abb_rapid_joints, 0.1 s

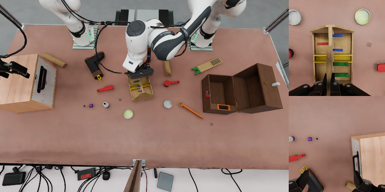R joints -5 4 5 -93 -3 95 -1, 577 -540 424, -2 -4 -100, 2 -100 4, 88. L joints -28 33 -27 -83 15 112 -72, 458 -6 237, 0 -1 -100, 25 -97 1, 9. Camera 836 32 936, -32 -1 -95, -2 100 0
T_ROB_R: MoveAbsJ [-4.9,3.9,5.0,-92.6,-2.7,95.3,-1.2], vmax, fine, tool0;
T_ROB_R: g_MoveTo 88.1;
T_ROB_L: MoveAbsJ [-28.2,33.0,-26.7,-83.0,15.0,112.3,-71.7], vmax, fine, tool0;
T_ROB_L: g_MoveTo 9.4;

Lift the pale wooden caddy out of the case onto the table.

T_ROB_R: g_MoveTo 88.8;
T_ROB_L: MoveAbsJ [-28.2,33.0,-26.7,-83.2,15.0,112.3,-71.7], vmax, fine, tool0;
T_ROB_L: g_MoveTo 0.0;
